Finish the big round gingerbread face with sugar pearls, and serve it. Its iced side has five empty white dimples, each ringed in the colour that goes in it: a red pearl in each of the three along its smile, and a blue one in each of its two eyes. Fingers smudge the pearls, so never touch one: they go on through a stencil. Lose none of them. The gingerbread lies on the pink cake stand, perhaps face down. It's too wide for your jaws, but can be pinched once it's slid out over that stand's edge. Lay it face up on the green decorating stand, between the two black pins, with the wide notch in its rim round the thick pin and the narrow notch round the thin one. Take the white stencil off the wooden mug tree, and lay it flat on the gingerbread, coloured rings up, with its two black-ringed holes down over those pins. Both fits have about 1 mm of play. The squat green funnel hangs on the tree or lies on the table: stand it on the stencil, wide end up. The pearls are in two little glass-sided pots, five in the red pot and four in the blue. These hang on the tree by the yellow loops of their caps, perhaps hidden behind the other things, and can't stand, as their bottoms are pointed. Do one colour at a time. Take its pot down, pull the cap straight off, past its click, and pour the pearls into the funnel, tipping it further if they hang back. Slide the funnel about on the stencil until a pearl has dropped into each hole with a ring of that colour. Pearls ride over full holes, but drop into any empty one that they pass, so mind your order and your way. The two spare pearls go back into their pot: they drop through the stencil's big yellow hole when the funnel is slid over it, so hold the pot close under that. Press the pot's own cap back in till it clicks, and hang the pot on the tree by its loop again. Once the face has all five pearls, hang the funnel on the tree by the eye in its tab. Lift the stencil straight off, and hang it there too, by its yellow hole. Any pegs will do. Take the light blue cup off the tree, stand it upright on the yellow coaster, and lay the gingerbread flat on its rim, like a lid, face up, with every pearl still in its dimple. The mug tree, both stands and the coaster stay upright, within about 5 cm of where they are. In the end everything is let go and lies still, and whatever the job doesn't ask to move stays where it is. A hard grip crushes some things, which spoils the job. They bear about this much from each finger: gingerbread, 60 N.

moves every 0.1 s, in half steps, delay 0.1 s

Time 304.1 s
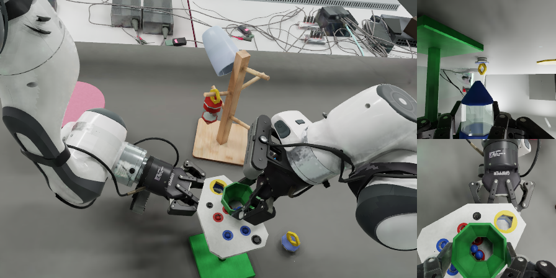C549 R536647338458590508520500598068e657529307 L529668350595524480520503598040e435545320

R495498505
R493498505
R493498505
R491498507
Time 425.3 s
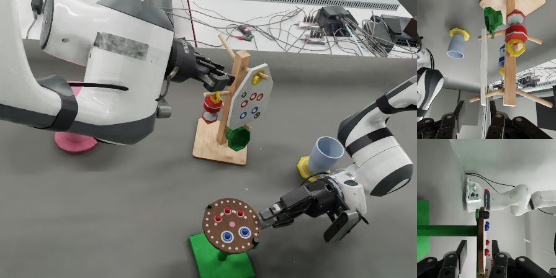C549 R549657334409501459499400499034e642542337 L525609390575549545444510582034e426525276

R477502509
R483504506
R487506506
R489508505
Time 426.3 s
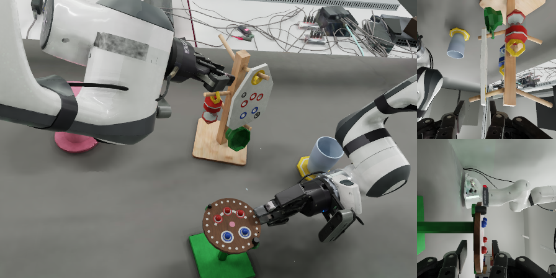C549 R546656335408500461500400499034e642542337 L525609390575549545444510582034e426525276

R492508499
R494508499
R496506499500500500466
R498504500500500500466
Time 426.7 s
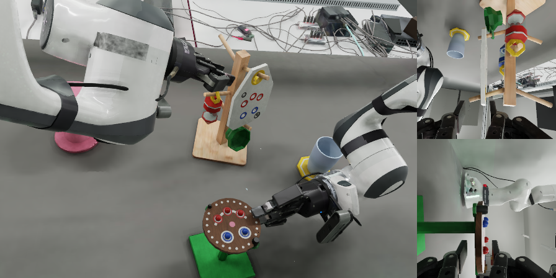C549 R545657335408500462500400500034e641543337 L525609390575549545444510582034e426525276

R500502500500500500466
R500500500500500500481
R500500500500500500492
R500500500500500500492
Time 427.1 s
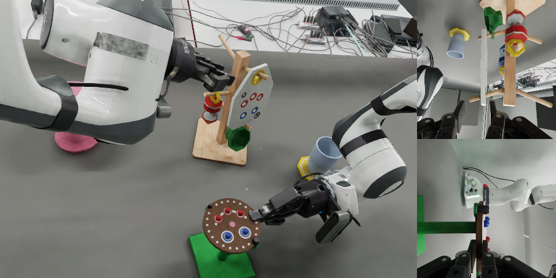C549 R545657335408500462500400500008e641543338 L525609390575549545444510582034e426525276

R500500500500500500492
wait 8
R502500500
R502498502
R504498503
R504498503
R504498503
R506496503
R506496503
R506494503
R506494503
R506492503
R506492503
R506490503
R506490503
R506488503
R506488503
R506486503
R506486503
R506484503
R506484503
R506482503
R506482503
R506480503
R506480503
R506478503
R506478503
R506478503
R506476501
R506476501
R506478501
R506478501
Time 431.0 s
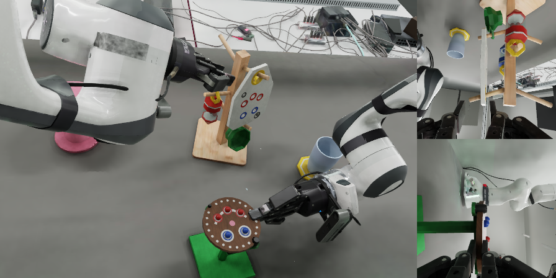C549 R545656335408501462499400500008e641542337 L525609390575549545444510582034e426525276

R506478499
R506476499
R506476499
R506476499
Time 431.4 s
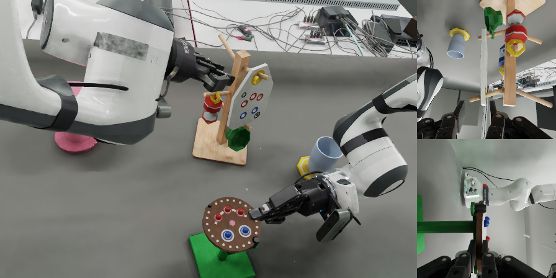C549 R545656335408501462499400500008e641542337 L525609390575549545444510582034e426525276

R506480499
R506482499
R506484499
R506484499
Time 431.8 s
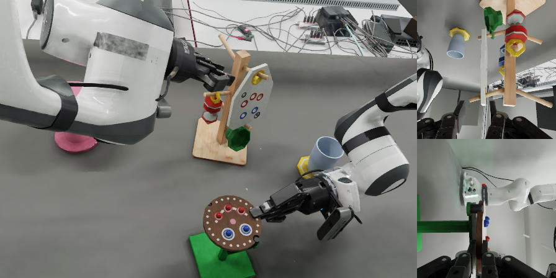C549 R545654335408501462499400500008e642541336 L525609390575549545444510582034e426525276

R506484499
R506484499
R506484499
R506482499
R506482499
R506484499
R509492495
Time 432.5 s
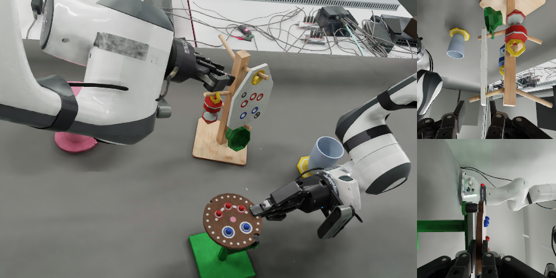C549 R544652336408500462500400500008e643540335 L525609390575549545444510582034e426525276

R511498493
R511502493
R509502495
R506500499
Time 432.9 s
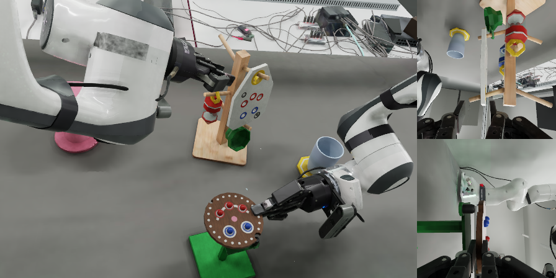C549 R545652335408500462500400500008e644540334 L525609390575549545444510582034e426525276

hold
hold
hold
hold
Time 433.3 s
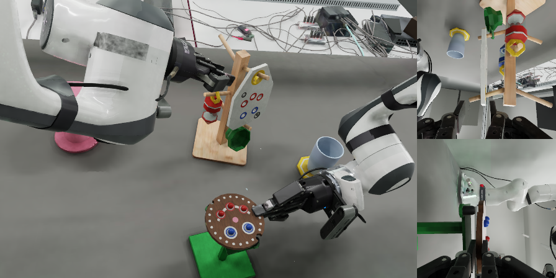C549 R545652335408500462500400500008e644539334 L525609390575549545444510582034e426525276

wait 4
R500488498
R500474498
R509464505
R519458511
R541470528498504498492
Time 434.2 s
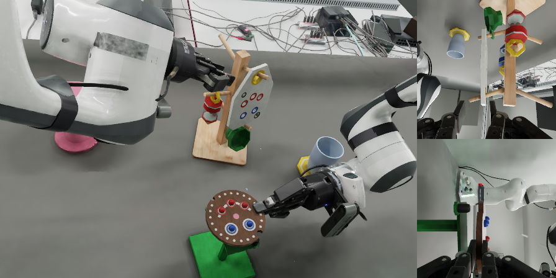C549 R545650336407500462500400499008e645538333 L525609390575549545444510582034e426525276

R561482544498506498492
R557492542498506498492
R563498544498508500492
R565498545496508501492
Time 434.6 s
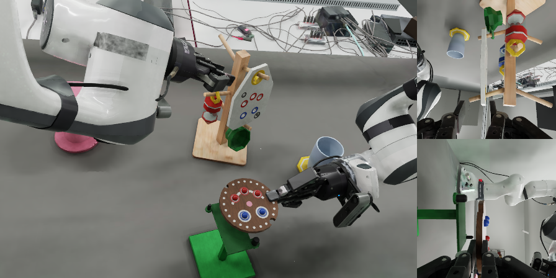C549 R552647341406502465499400498008e651535331 L525609390575549545444510582034e426525276

R570496549496508503492
R552494537497506504492
R556494538497508504492
R560494538499510504492
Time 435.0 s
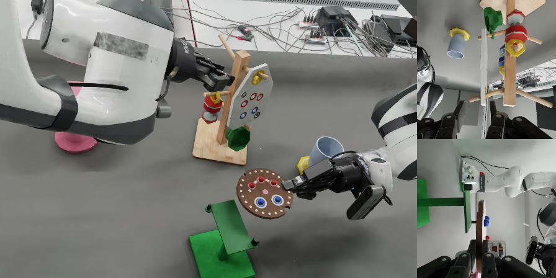C549 R562648349405502470498400499008e655535333 L525609390575549545444510582034e426525276

R569494543499512504492
R554492533501508504492
R558492534501512504492
R562494534503514504492
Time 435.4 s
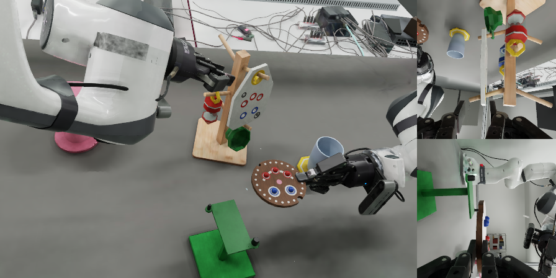C549 R571648356403502476498400501008e658535334 L525609390575549545444510582034e426525276

R573496540503516504492
R559494530503512504492
R562494534503514504492
R564496537505516505492
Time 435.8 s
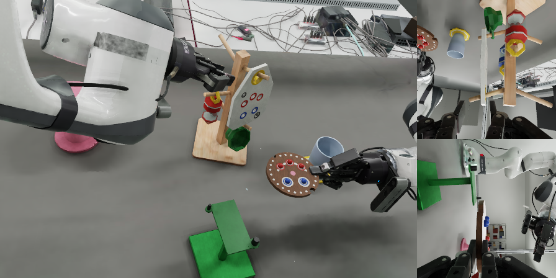C549 R581649363401502485497400502008e662534335 L525609390575549545444510582034e426525276

R573498542506520503492
R558496532505516505492
R560496534503516504492
R561498540505516505492
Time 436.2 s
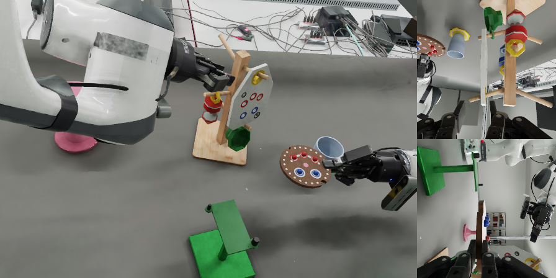C549 R591650370400502495497400502008e666534336 L525609390575549545444510582034e426525276

R568502549506516503492
R554502537506512503492
R555508543504512503492
R556514548504514503492
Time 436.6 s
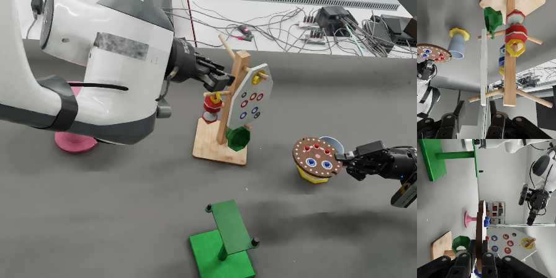C549 R600651376400502504498400502008e669534337 L525609390575549545444510582034e426525276

R563520557504514503492
R548520547504510503492
R552528553504510503492
R553534559504508503492
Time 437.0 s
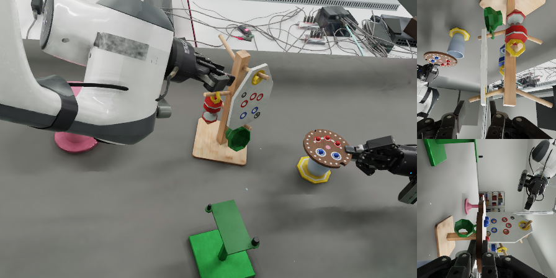C549 R608651383401502513498400502008e672535338 L525609390575549545444510582034e426525276

R554538564504508501492
R553542561504508501492
R547544555504506501492
R535540541e504540565
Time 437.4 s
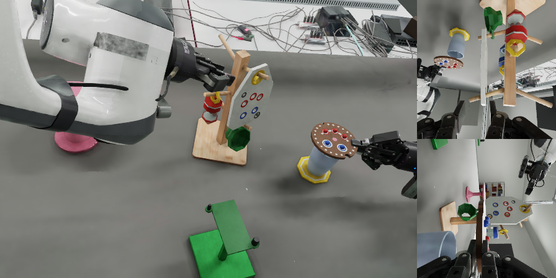C549 R615653392402502520498400502008e673537343 L525609390575549545444510582034e426525276

R524544529504500501492e502542565
R514546520
R506544513506498503492
R501540508506496503492
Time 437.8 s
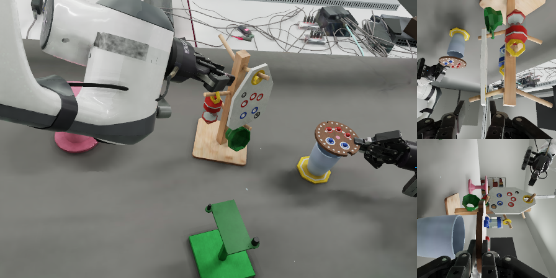C549 R620656396403503523498400502008e674539347 L525609390575549545444510582034e426525276

R497538506504496503492
R497538508504496503492
R497536508504496503492
R497536508506496503492
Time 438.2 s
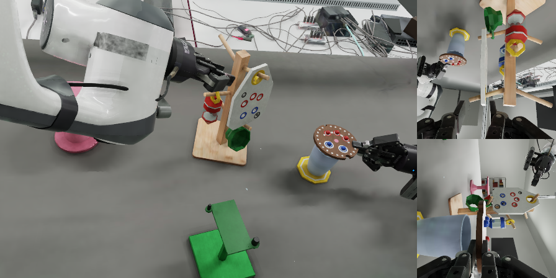C549 R620660396403503523498400502008e674542351 L525609390575549545444510582034e426525276

R497534508506498503492
R497530508
R497526508
R497522510
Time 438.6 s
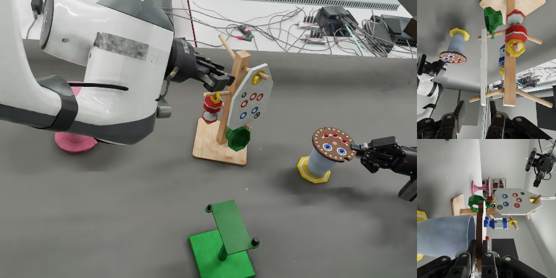C549 R620662395402503522498400502008e673544353 L525609390575549545444510582034e426525276

R497518510
R499516510
R499516510
R499518508
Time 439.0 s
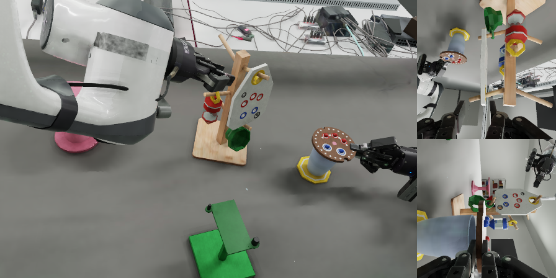C549 R620662396402502522498400501008e673545354 L525609390575549545444510582034e426525276

R499518506
R497512504
R498506502
hold
